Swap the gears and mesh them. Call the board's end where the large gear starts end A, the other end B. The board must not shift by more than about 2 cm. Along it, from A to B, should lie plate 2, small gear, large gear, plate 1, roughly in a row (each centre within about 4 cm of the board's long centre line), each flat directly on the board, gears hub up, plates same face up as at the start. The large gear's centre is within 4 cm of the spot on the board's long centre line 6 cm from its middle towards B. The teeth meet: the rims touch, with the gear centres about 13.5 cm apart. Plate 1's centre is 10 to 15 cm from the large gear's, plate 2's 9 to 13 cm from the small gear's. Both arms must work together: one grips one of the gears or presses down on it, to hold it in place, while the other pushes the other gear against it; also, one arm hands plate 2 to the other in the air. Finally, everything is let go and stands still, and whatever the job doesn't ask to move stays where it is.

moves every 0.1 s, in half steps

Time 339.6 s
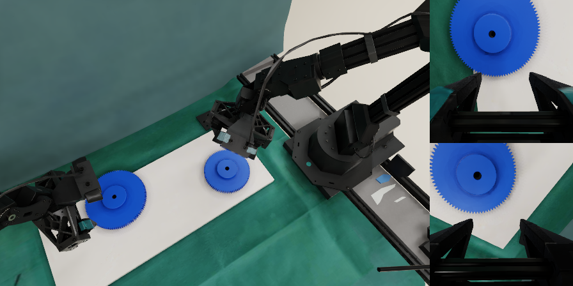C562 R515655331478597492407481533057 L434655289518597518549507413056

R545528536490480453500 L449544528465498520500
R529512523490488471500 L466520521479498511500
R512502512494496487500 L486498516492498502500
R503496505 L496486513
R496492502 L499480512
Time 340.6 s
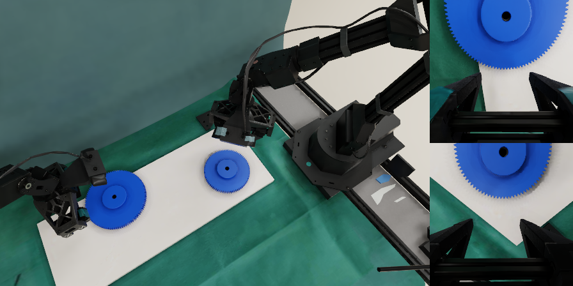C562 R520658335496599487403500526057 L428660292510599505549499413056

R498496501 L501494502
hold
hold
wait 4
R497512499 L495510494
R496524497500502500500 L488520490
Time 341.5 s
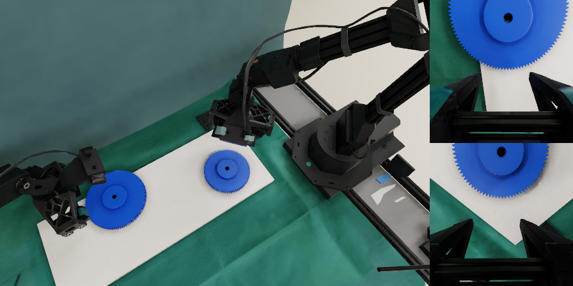C562 R519658335495599487404499527057 L428660292511599506550500413056

R493546495499506498500 L480538483
R495564489500506496500 L476552478498498501500
R500558482500504496500 L483550484
R505546478 L492544488
R505528466498506496500 L511532499495502503500
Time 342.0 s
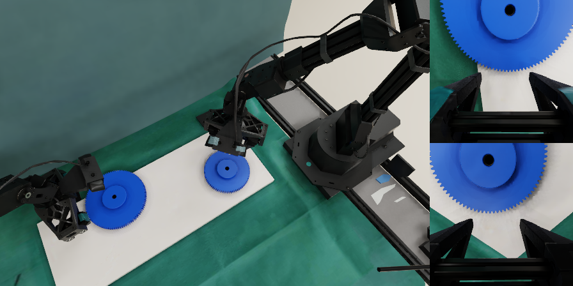C562 R516667334494599488405498530057 L426666291511599507551501414056

R507518452498510496500 L526526507494502501500
R511512432500522496500 L554518522
R511510419500532496500 L571514536
R512508411501542497500 L590516542
R509506411500548500500 L597516548
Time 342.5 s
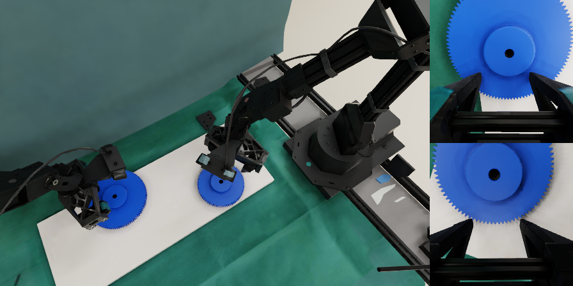C562 R515668319492599488416500555057 L437666298512599507552500414057

R500500500500500500500 L500500500500500500500
R500500500500500500500 L500500500
R500500509500512500500 L485502492
R500502487500508500500 L495502503
R503502492 L497504499
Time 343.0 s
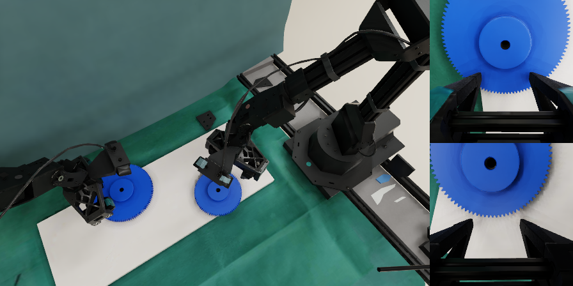C562 R515668317492599488419500558057 L438666299512599507552500414057

R504494498 L495498498
R503488501 L494490496
R504474504 L488478495
R504462507 L486466494
R504454509 L486464494
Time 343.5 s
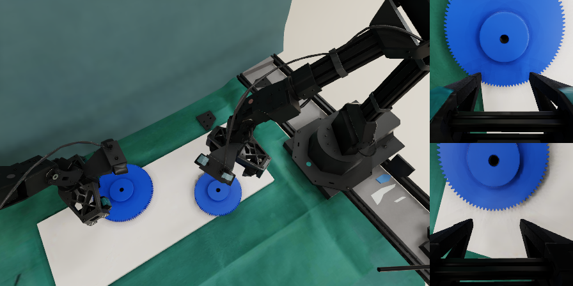C562 R516663317492599488418500557057 L437662298512599507552499414057

R508450512 L485468492
R507460510 L488480495
R504472509 L489490496
R503486505 L492498497
R500494504 L494500496
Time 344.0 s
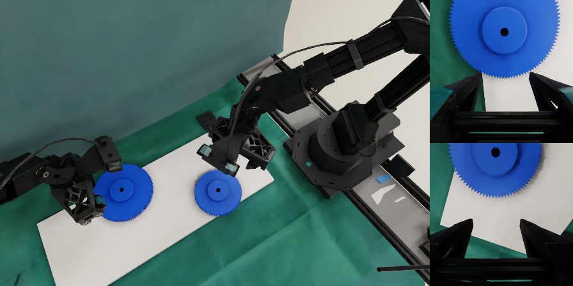C562 R518656319492599488418500557057 L436658297512599507552499415057

L494502496
L495500498
L495502498
L495504498
L496504497
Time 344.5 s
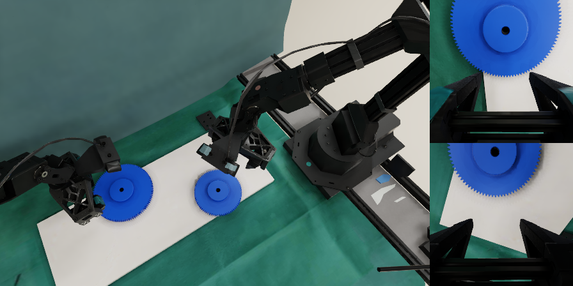C562 R518656319492599488418500558057 L436658298512599507552500414057

hold
hold
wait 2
R500502496500506500500
R502504490500512500500
R506508481500520500500
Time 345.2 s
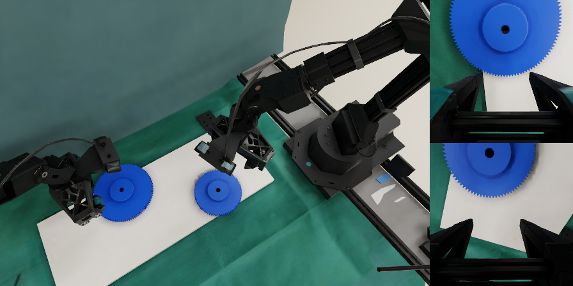C562 R517656319491599489423500564057 L436659297512599507552499414057

R510510471502526499500
R513510473502522499500
R516512479501514497500
R513508489501506497500
R513508494
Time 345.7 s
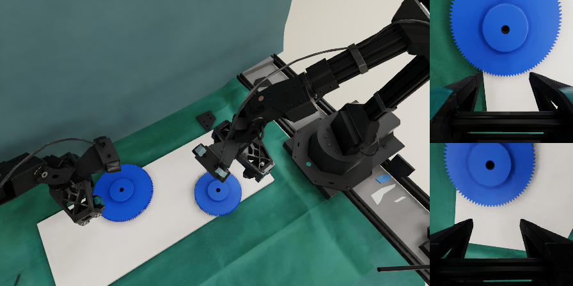C562 R517657315489599491433500574057 L436659297512599507552499414057

R510506497
R512508496
R512508496
R510506497
R510506497
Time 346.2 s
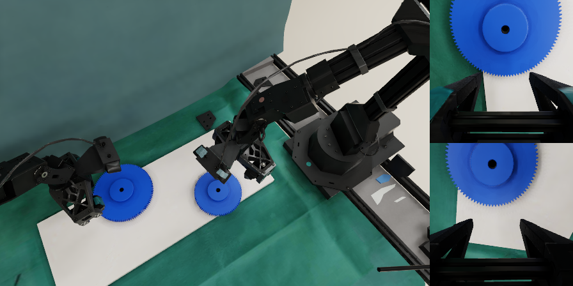C562 R518657314490599491433500574057 L436659297512599507552499414057

R506506499
R504502500
hold
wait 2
R501510502
R501520502
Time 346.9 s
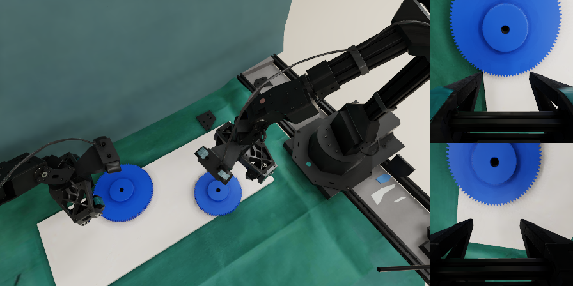C562 R519658314490599491432500574057 L436659297512599507552499414057

R505538502
R505550502
R504550503
R503546501
R496530497
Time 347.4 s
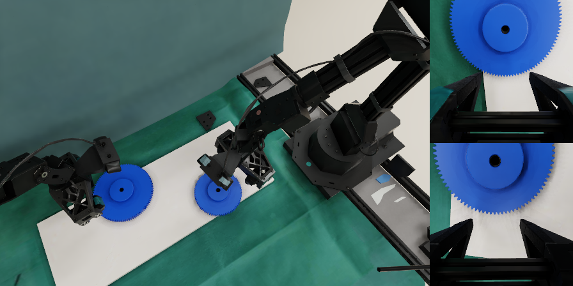C562 R519667314490599491432500574057 L436659297512599507552499414057

R493518495
R483508484
R471500474
R456496466
R452496461
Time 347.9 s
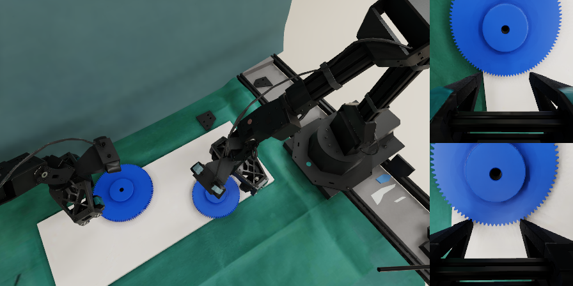C562 R515670310491599491432501574057 L436659297512599507552499414057

R447496457
R443494452
R442494451
R440492452
R441492453
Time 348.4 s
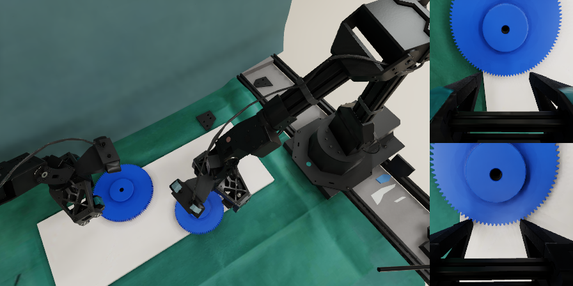C562 R505670301492599491432501574057 L436659297512599507552499414057

R445492456
R461482470
R479472484
R498454501
R505438511
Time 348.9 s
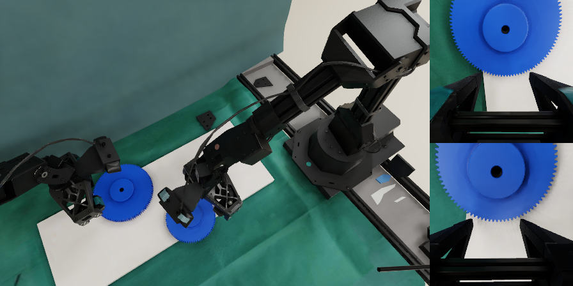C562 R501666297493599491432501573057 L436659297512599507552499414057

R504434509498502505500
R502444508
R497464508
R494478505
R490486503
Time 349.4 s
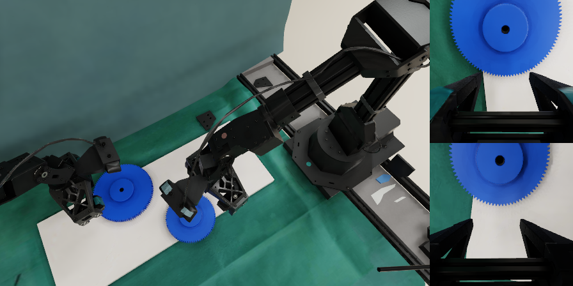C562 R503660298492599491432501573057 L436659297512599507552499414057

R490486503
R490486503
R490486503
R491490500
R493492499
R494494501
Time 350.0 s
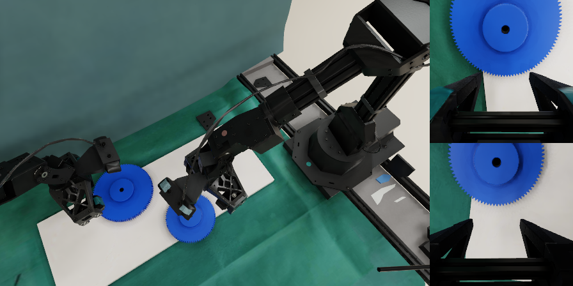C562 R502658298491599491433501574057 L436659297512599507552499414057

R497496499
hold
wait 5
R509494487500506500500 L489496492498500501500
R518488473500510500500 L475496486
R539480449500516500500 L465494479497502504500
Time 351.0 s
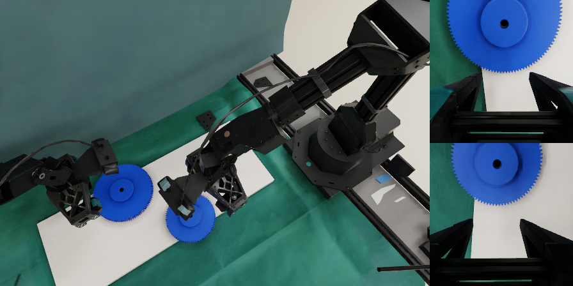C562 R503657297490599491436500577057 L434659296512599506551499414057

R553472431500520500500 L462490478
R555478439500516500500 L472494485
R547486456502512499500 L484496490
R529498481503506496500 L493498495
R516504496 L498498496
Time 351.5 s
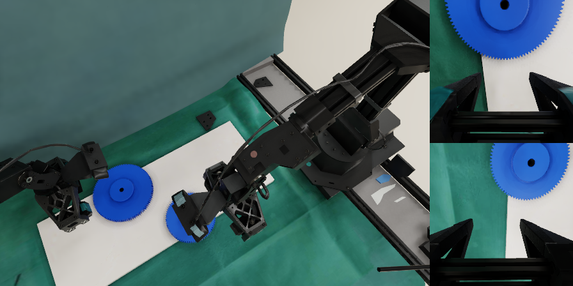C562 R511651285488599491447501585057 L430658294511599505551499414057

R510508502
R506508504
R507508501
R505506502
R505508502
R505506502
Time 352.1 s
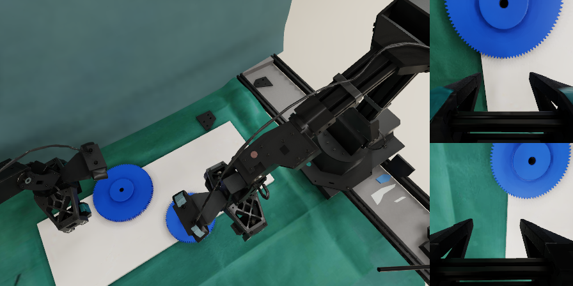C562 R511651286488599492447501585057 L429658293511599505550499414057

R505506502
R504504500
R502502499
R500502500
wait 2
L497510499
L496520500
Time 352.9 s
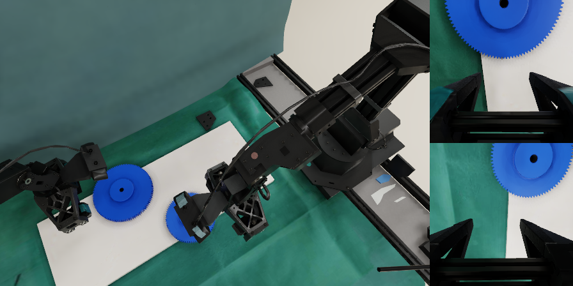C562 R512652286489599492447501585057 L429658293511599506550499414057

L494538501
L493556499
L497558499
L500550500496502500500
L504536503
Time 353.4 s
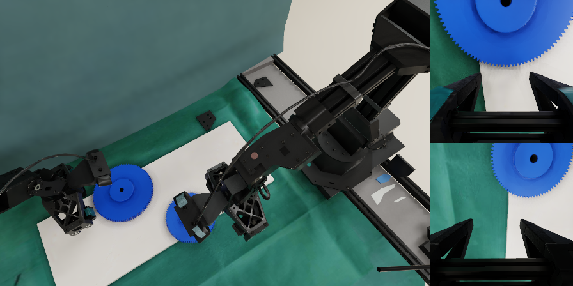C562 R512652286489599492447501585057 L429666294511599506550500413057

L511522504
L524512513
L537506524
L553504530
L563502533
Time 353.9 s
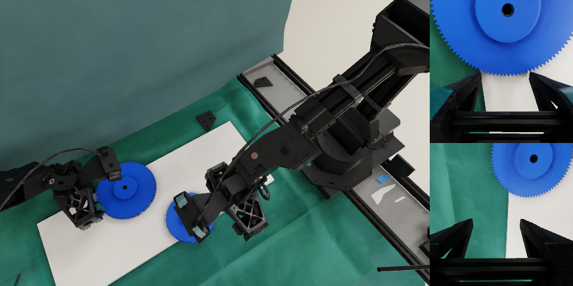C562 R512652286489599492447501585057 L433668297510599504550499413057

L569500535
L571500536
L571500536
L573500535
L573500535
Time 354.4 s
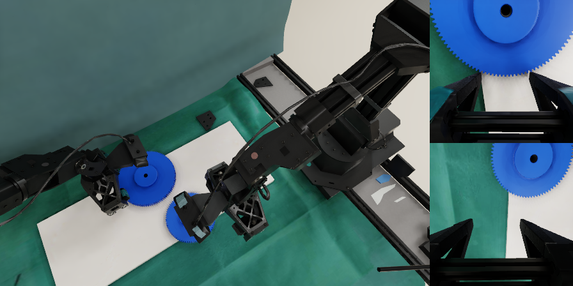C562 R512652286489599492447501585057 L446669305510599504550499414057

L573500535
L573500535
L573498535
L573498535
L575496534
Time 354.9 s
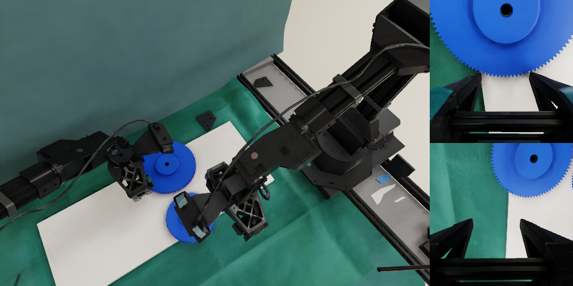C562 R512652286489599492447501585057 L459669313510599504550499414057

L572496533
L573494531
L555484520
L535476507
L511456495
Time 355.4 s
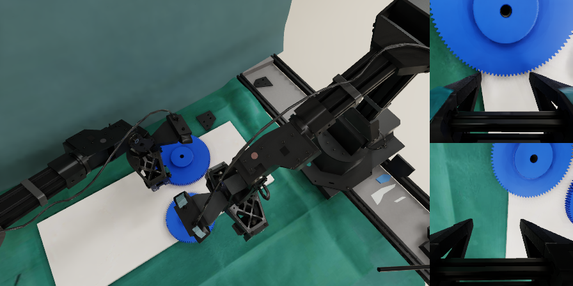C562 R512652286489599492447501585057 L467668318509600504550498413057

L496440488
L497432490
L499432494
L501454497
L504468500
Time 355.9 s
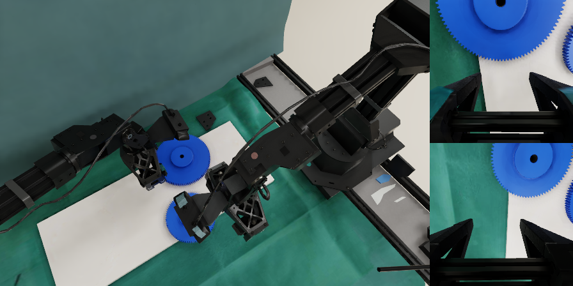C562 R512652286489599492447501585057 L466661316509600503550498413057

L506476504
L505476502
L506476504
L506476504
L505482502
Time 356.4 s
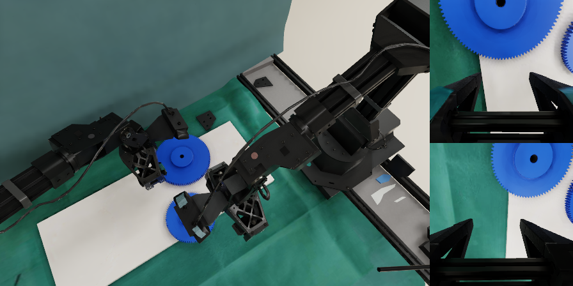C562 R512652286489599492447501585057 L466660316509599504550498413057

L505486502
L504492503
L503498501
L503498501
hold
L503496501
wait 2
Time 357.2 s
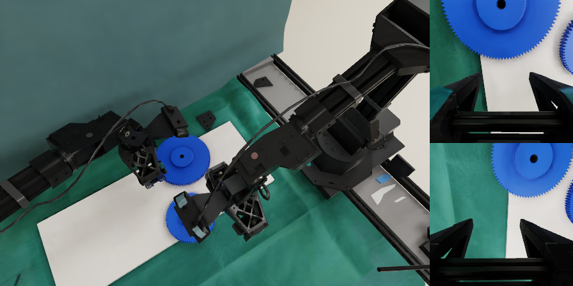C562 R512652286489599492447501585057 L466658316510599504550499413057

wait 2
R497502499500510500500 L497486490500498500500
R496506500500518500500 L496474479500496500500
R487514504500536500500 L487448455501492502500
R479518504500550500500 L479432435497490504500
R475522504501560502500 L465416412496488502500
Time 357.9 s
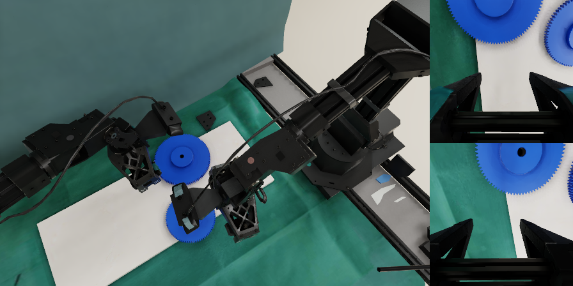C562 R511655287489599495471501596057 L465646309511599507554499416057

R470520504501566502500 L454410398496486502500
R471514501500552504500 L445414389497484504500
R475508499500536504500 L441422386496484504500
R480500496500518504500 L433438384496482504500
R487496497499508503500 L428450382496482504500
